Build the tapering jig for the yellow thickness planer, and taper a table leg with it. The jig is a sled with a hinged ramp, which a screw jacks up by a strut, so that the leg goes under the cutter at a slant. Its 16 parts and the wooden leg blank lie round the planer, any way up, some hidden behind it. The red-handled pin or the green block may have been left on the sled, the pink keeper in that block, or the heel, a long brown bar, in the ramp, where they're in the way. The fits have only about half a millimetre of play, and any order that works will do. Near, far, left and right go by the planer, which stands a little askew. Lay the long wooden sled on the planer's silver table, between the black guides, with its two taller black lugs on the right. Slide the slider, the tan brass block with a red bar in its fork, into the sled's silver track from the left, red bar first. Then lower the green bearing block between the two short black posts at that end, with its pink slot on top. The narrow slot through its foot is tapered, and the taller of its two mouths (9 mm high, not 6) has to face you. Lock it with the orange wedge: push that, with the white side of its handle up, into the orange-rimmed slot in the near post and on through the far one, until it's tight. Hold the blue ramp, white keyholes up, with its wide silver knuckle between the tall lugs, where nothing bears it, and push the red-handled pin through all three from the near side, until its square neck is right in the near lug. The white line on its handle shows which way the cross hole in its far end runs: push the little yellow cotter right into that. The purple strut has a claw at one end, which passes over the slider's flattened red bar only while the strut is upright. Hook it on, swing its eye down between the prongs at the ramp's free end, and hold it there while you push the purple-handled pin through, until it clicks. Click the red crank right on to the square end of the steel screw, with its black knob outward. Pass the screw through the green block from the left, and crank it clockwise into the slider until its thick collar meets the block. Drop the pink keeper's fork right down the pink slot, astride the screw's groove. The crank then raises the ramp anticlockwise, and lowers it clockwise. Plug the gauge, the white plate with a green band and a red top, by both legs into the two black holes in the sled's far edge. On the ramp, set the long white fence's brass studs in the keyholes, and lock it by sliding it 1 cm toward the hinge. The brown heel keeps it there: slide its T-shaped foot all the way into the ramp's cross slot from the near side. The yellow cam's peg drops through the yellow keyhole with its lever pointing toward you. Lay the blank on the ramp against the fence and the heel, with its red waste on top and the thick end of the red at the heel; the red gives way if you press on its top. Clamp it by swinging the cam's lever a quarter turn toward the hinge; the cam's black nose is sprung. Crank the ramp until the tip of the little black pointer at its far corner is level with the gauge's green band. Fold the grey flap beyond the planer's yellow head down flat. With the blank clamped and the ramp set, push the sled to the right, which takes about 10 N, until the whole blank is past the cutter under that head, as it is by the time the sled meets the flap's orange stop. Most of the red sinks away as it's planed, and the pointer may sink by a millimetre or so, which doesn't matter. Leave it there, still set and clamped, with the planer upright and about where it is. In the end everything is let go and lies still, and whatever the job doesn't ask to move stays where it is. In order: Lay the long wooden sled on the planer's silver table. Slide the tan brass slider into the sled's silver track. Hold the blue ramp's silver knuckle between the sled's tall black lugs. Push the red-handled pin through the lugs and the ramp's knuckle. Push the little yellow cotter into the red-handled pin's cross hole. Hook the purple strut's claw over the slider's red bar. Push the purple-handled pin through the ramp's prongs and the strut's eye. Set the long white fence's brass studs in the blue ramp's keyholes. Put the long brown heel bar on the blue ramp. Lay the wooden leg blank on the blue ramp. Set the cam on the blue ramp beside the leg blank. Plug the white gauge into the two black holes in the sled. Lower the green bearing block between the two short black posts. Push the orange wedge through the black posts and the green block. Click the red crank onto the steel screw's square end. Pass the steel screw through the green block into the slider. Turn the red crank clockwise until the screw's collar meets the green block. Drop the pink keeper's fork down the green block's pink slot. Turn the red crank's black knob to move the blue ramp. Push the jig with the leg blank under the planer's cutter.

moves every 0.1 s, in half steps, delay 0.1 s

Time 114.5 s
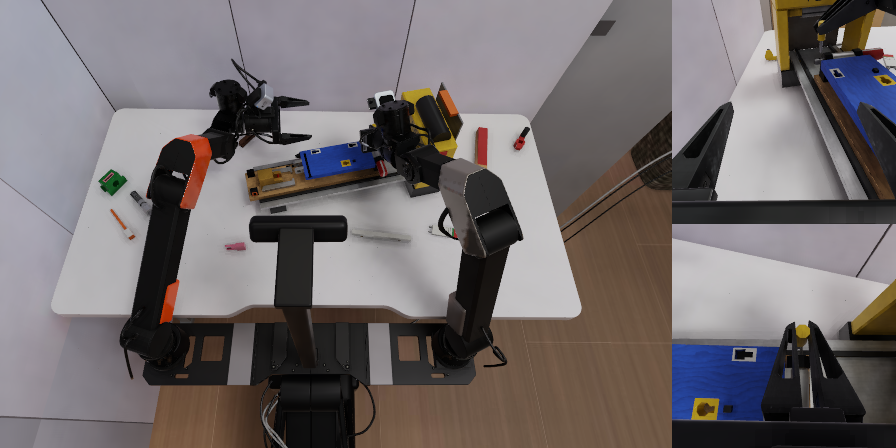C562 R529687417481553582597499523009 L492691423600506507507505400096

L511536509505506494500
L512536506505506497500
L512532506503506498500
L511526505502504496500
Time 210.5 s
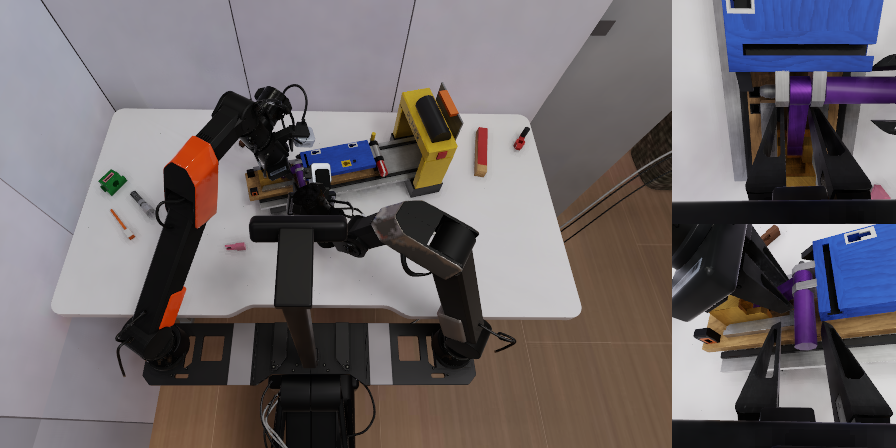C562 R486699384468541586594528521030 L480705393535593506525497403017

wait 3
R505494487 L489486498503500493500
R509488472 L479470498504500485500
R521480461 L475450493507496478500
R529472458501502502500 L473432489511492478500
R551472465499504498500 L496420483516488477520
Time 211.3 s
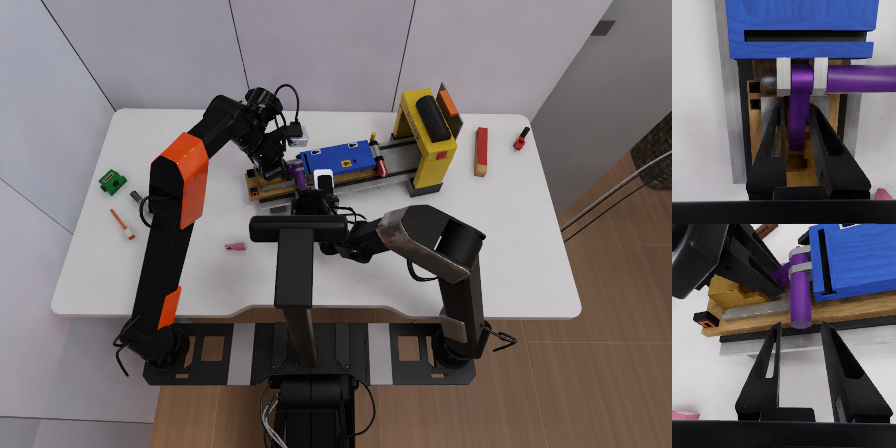C562 R489698378470542585594527520030 L477704393543590507526496403017

R564474470498504497500 L521412481522486475520
R573474476498506497500 L535414473524490476511
R576474479499506498500 L545422464521496474500
R577474478500506497500 L552426459518498470500
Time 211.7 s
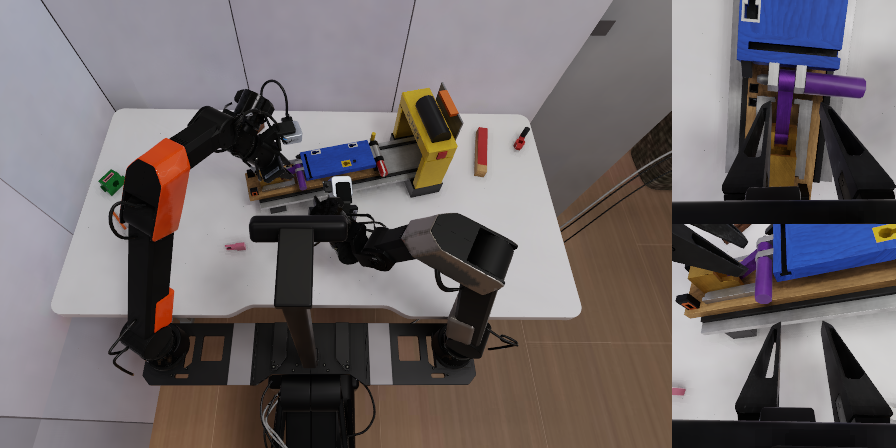C562 R502696372474546585596523518030 L482696390553582520534501406036

R576474476499506496500 L554430455515498470500
R547478484 L535442466512500479500
R549478486500504500500 L540452467509506482500
R561482479498504497500 L557462463508508477500
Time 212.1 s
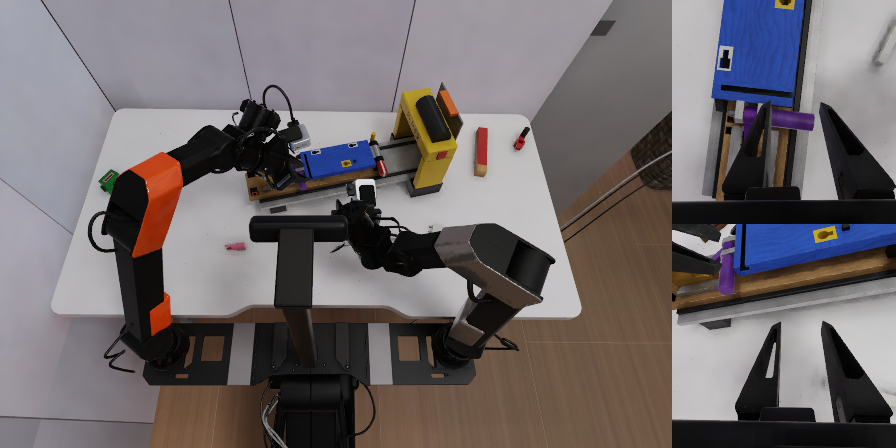C562 R512694368478548585597519515030 L491690385563574526536502407036

R575480475497506495500 L571468455506512474500
R547478484 L545472464505510482500
R547478484501504502500 L543482470504510485500
R560484480499504498500 L553492468503514483500
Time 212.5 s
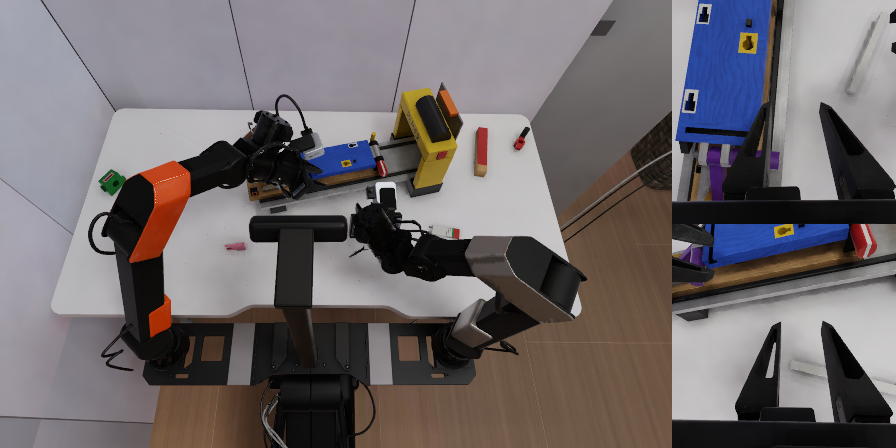C562 R523692365482551584598516512030 L501690380571566524531501405036

R573482476497506495500 L566502459500520483500
R549480483 L544502469499514488500
R549480483500502500500 L539512473500514490500
R561482479499504498500 L547516470500518490500
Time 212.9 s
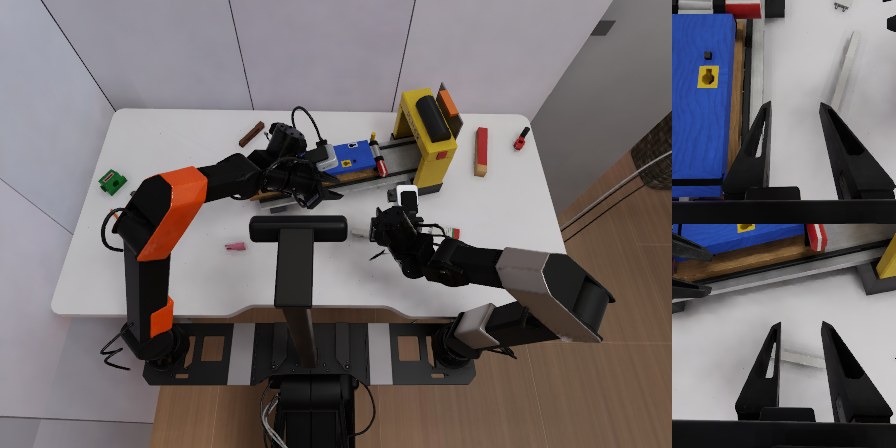C562 R534690361486554583599512509030 L511693375578560517522499402036

R573482476499506496500 L557526463500522490500
R547482484 L539516473500516493500
R549482483501504502500 L532524473500516493500
R561482479499504498500 L535528470500518490500
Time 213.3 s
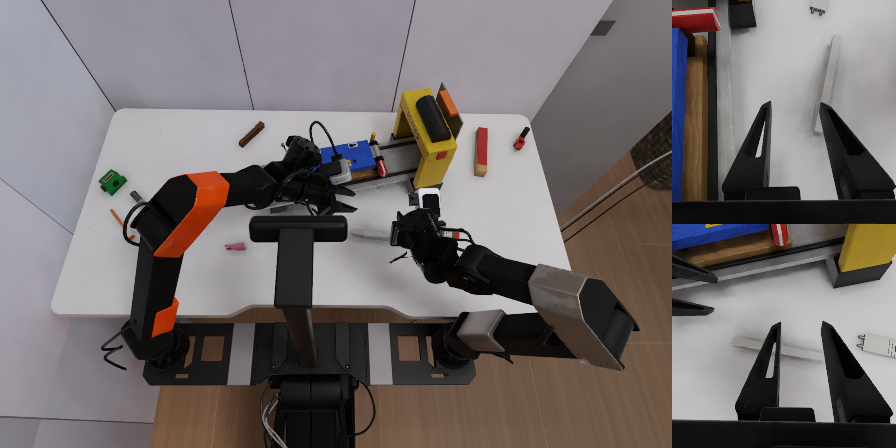C562 R545688357490556582599509506030 L519701370582557507511497401036

R573478476499506496500 L541538464500522490500
R547480484 L528526473498516494500
R547480484503506500500 L523530474499516496500
R558484479499504498500 L524534468501520492500
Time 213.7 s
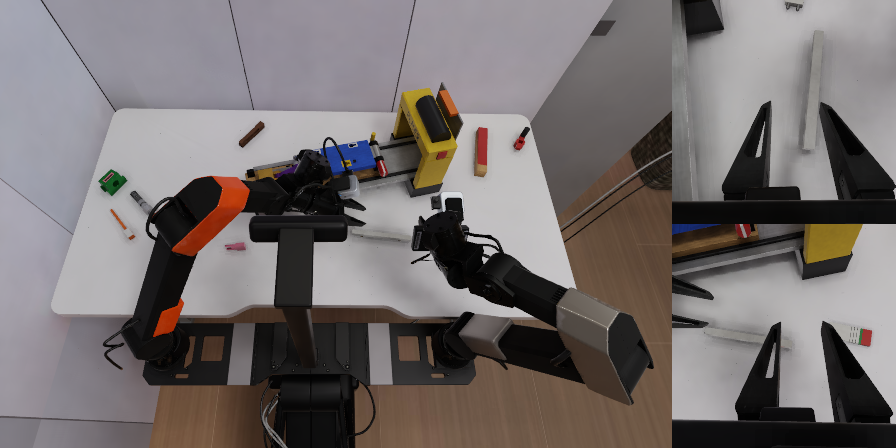C562 R556687354495558581600504504030 L525709365584555498499497400036

R567480478499508498500 L528540463500520490500
R550478485503508500500 L519532472499514496500
R541482486504506499500 L510508486500508497500
R539486485 L507486495501504494500
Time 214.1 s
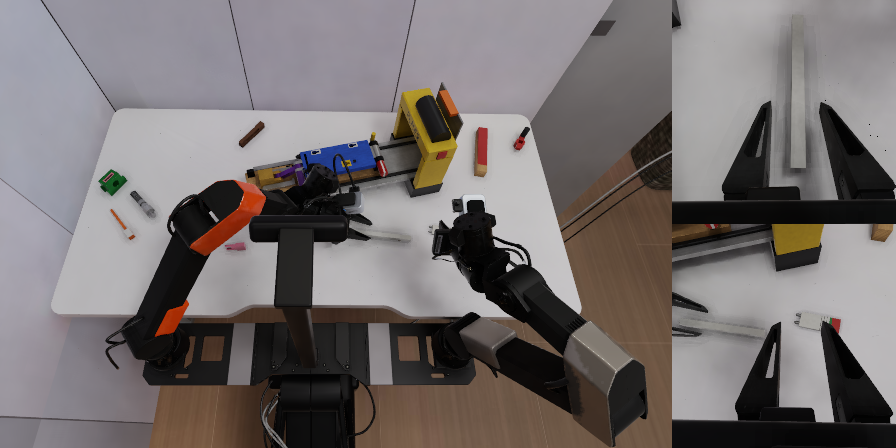C562 R566685350498560580600502501030 L528719360584553489490496401036

R538486488503506500500 L504474499503502493500
R533486492502506499500 L504472499503502493500
R526490492 L503472498
R521492492502506499500 L503472498
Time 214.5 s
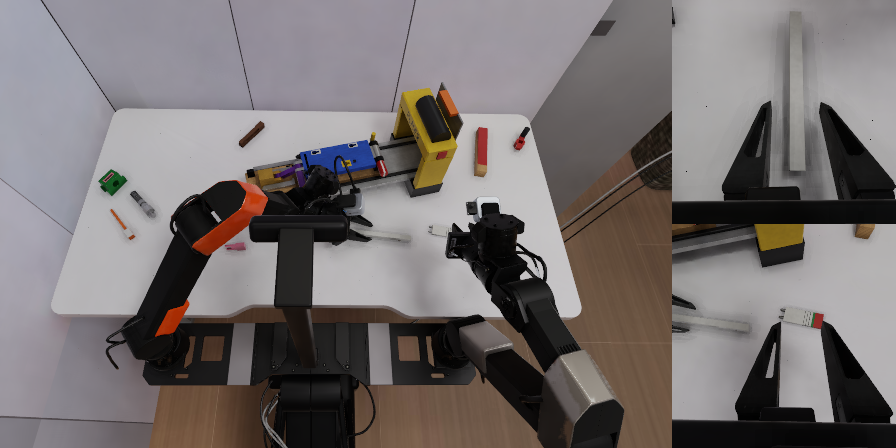C562 R572684348499561580600501501030 L528719360584552489490496401036

R520492493502506499500 L503478500
R514492495 L503482500
R518492495 L502490499
R518494495502504499500 L500496500
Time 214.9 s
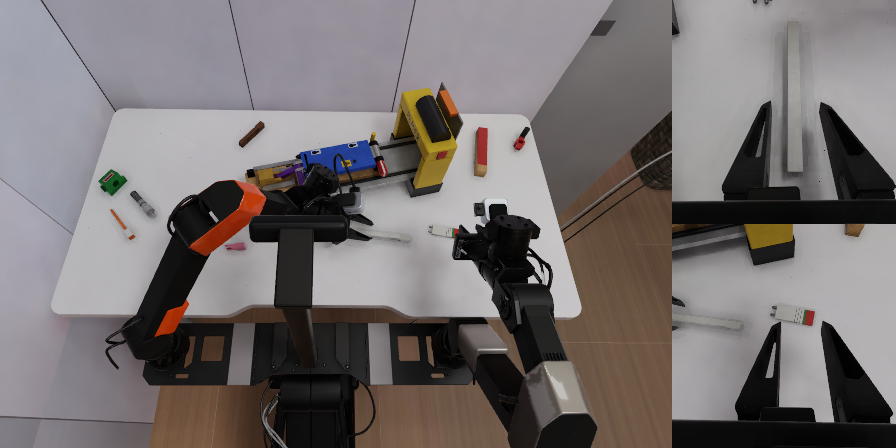C562 R574683347500561579600500500030 L528716360585551489489497401036

R513494498
R504494499
R500496500
hold
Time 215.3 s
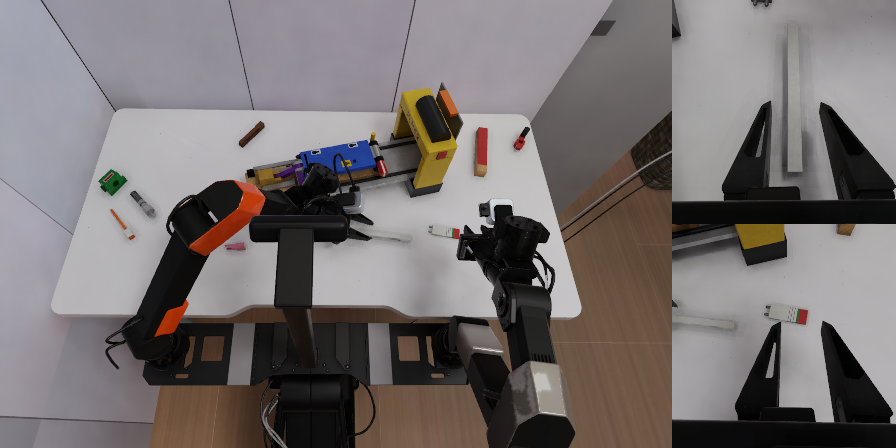C562 R576683347502561579600500497030 L528716360585551489489497401036

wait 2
L509508499497502502500
L516514499495502503500
L518518497492504503500
L511522495493502505500
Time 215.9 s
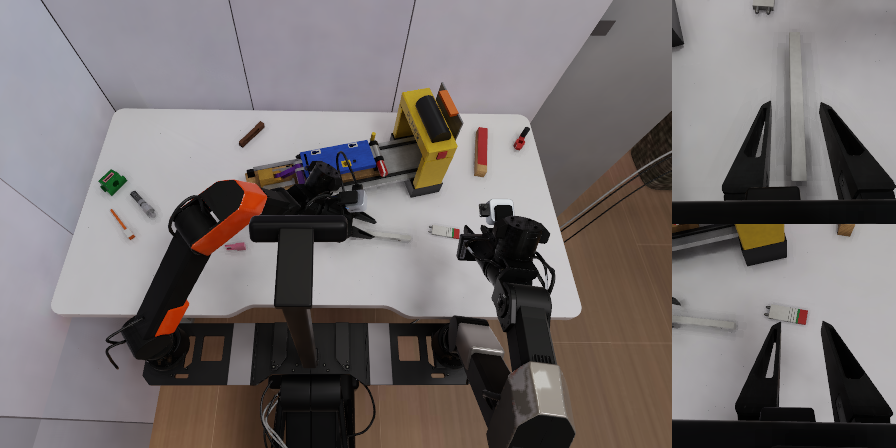C562 R576683347502560580600500497030 L531716360585550487487496401036

L510520498495500503493
L512516496497500502493
L515516497500500503495
L515516497
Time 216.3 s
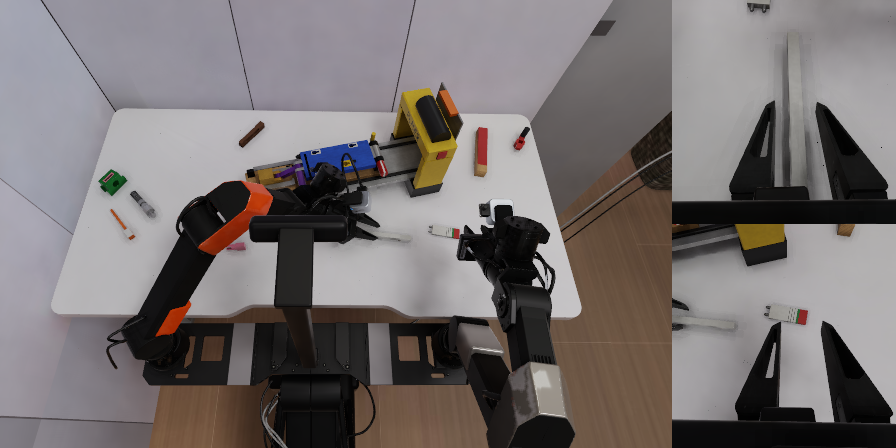C562 R576683347502560580600500497030 L533717359585550485486494401030

L510514498
L503512498500500503471
L500510500500498503471
L500508500498498501485
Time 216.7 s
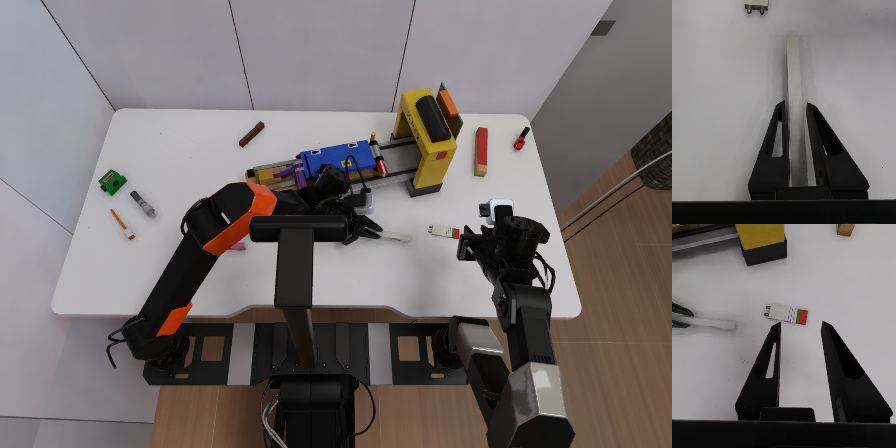C562 R576683347502560580600500497030 L534718359585551485486494401010

L500506500498500501490
L500506500501500502491
L499506498501500502491
L499506498
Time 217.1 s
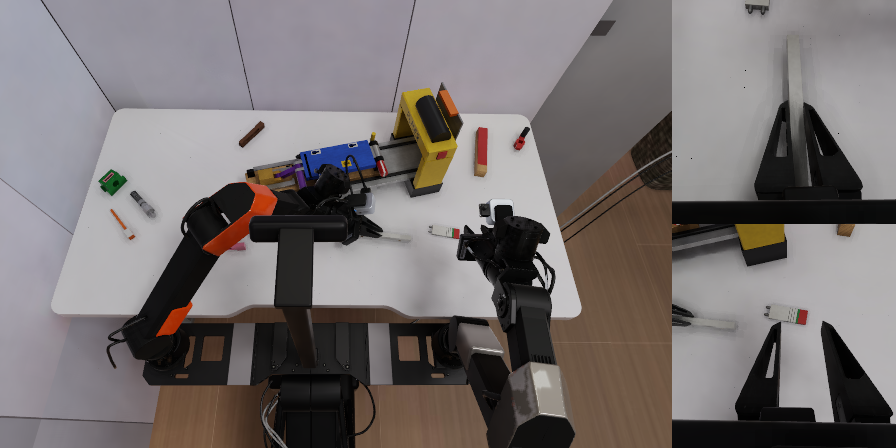C562 R576683347502560580600500497030 L534718359585551486487494401010

hold
L500504500
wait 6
L498482501
L498460501
L497440519502492499491
